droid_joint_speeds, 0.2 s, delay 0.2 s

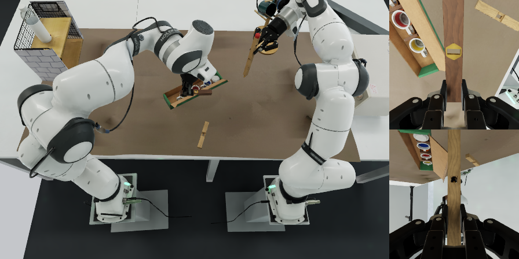R joints -3 40 -4 -66 52 57 52, 562 -240 240, -60 70 -38, -76 -65 1, 18. L joints -38 -4 -14 -114 5 100 33, 353 70 212, -5 21 -98, -99 -14 2, 21. Camera -203 21 1079, 40 0 -92, 1 -100 0

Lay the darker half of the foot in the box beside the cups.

[0.00, 0.00, 0.00, 0.00, 0.00, 0.00, 0.00, 1.00, 0.07, 0.43, 0.09, 0.55, 0.14, -0.29, -0.17, 1.00]
